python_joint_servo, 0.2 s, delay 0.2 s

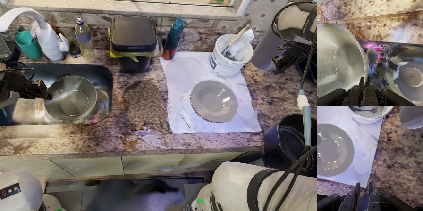R joints -21 -15 -6 -137 -8 125 -37, 413 -533 285, 2 -10 -99, 24 -96 10, 19. L joints 25 3 -8 -148 -47 133 -128, 409 315 110, 4 -55 -84, -3 84 -55, 6. Camera -16 0 844, 46 -13 -88, -7 -99 11
right.servo_j([-0.367, -0.264, -0.097, -2.392, -0.136, 2.184, -0.642])
right.gripper.move(0.019)
left.servo_j([0.429, 0.060, -0.145, -2.581, -0.819, 2.326, -2.243])
left.gripper.move(0.006)

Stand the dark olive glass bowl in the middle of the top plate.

left.servo_j([0.418, -0.015, -0.155, -2.611, -0.818, 2.282, -2.320])
left.gripper.move(0.000)
